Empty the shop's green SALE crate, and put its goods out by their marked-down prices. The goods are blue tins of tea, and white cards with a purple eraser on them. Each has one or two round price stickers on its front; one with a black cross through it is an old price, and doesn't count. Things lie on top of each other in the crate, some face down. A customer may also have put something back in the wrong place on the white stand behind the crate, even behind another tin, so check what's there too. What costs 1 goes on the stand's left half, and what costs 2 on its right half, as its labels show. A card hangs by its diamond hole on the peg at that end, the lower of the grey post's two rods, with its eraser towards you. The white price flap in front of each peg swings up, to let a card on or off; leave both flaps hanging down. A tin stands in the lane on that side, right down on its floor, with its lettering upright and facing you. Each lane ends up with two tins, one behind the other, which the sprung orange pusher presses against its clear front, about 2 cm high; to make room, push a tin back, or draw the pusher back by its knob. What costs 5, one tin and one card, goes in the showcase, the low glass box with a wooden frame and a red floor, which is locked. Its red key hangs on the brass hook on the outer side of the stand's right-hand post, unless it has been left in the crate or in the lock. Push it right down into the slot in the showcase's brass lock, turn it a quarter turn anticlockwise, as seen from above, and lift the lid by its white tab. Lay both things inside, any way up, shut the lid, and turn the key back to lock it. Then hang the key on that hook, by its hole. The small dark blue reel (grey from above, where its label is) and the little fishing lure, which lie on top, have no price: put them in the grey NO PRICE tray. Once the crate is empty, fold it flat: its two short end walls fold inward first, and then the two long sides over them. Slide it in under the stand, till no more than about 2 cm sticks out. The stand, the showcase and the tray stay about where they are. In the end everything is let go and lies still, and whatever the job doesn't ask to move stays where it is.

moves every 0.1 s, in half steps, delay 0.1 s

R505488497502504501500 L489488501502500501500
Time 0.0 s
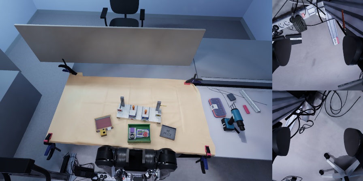C556 R541878291494599512587499549089e545774276 L481881286522597504591481462090e463777280

R509476492502508501500 L482476501503498502500
R524446473503516502500 L448448497508496506500
R538420456505524504500 L420426488510494510500
R551396449511528506500 L400404487514494511500
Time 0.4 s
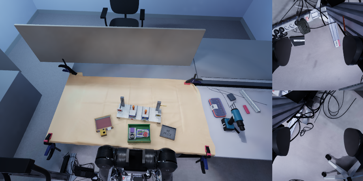C556 R543870293494598518591498542089e549771264 L477874291521597511592485463090e454773270

R555386447512528507500 L392394485514494514500
R555378460517520508500 L399386491518496509500
R550376473521514509500e550408409 L410382497522498505500
R546376491527504508500e555406428 L422378504526502500500
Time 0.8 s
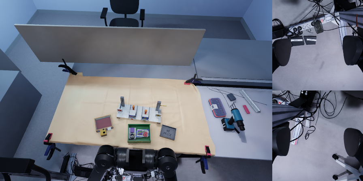C556 R552847289492594532597500525089e557757241 L459852294514595526594495467090e436760254

R543374504532496508500 L433372508528506497500
R543374514534492509500 L444368512532508492500
R539378516535490510500 L452368515533510491500
R533380529535488510500 L461370520533514488500
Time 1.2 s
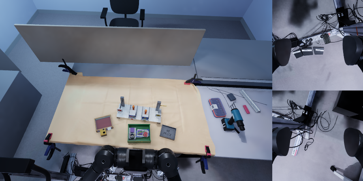C556 R560822293484582555596501526089e567740230 L448826300519585549594499465090e421740247

R528384538533486511500 L469372526532516485500
R518390558533484511500 L485382544530518485500
R509398572531480512500 L497390559530520485500
R496412592528478512500 L515400581528524484500
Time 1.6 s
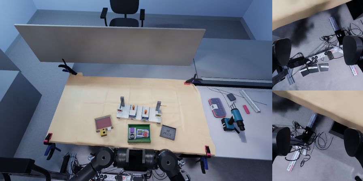C556 R564799304471564571593502536089e576729229 L444800310534566567590499456090e411723248

R489422604525476510500e545528546 L521412596525524484500e488506518
R480428617527474511500e551544564 L536422608524528486500e484536536
R480430627528474510500 L535426623528524487500
R479438616525474507500 L539430621526526487500
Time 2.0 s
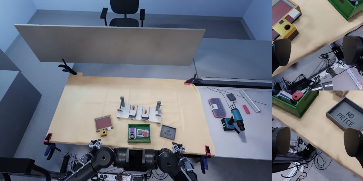C556 R561784324455548575586503550089e585732238 L449784329553549570581496441090e407723254

R480444605522476507500 L538436612524526489500
R489460575516484505500 L527456578518520494500e481528569
R497474552512492502500e532500553 L516470554512514497500e491522544
R498490524504496501500e522492530 L506486528506506499500
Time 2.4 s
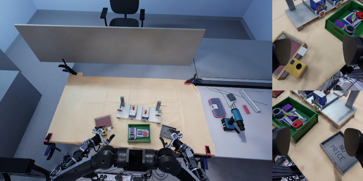C556 R556774341442535573579500562089e593738252 L456773347566535566571499430090e402729268

R504498511 L501496511
R505500507
R505500504
R505500504
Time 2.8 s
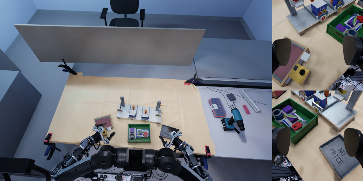C556 R556774343441535572577500563089e596737256 L456771350567534566570500429090e401730270

R505500504
R503498502
hold
hold
R490504503498494493460
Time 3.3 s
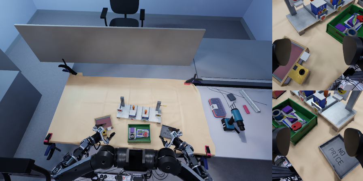C556 R556774343441535573578500563089e596737256 L456772349567534566570500429090e401730270

R479506504496486486460
R453512511490470471466
R429514518485456458485
R415510527487444449494e522520636
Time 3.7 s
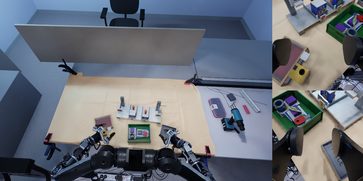C556 R550778343437549561568496573045e598737264 L456772349567534566570500429090e401730270

R409504534487438446500e497542664
R402506537486432440500
R388506541484424436500
R375502544486420435500
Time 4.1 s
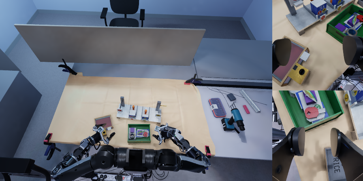C556 R537783345443576529537492593042e597743289 L456772349567534566570500429090e401730270

R375502548487416433500e375496756
R390496545491428447500e383466714
R418494539496444456500
R448500530503470480500
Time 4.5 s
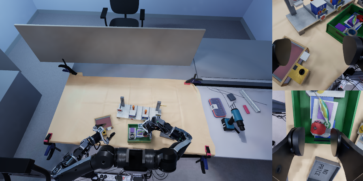C556 R519786350468595497493500600042e581747322 L456772349567534566570500429090e401730270

R474518513502490494500
R493520499e496488512
R495510493e504484511
hold
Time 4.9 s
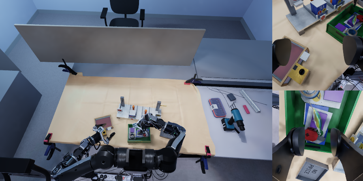C556 R514789352474597495484501599042e574744331 L456772349567534566570500429090e401730270

R502496504
hold
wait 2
R498510496
R495518493
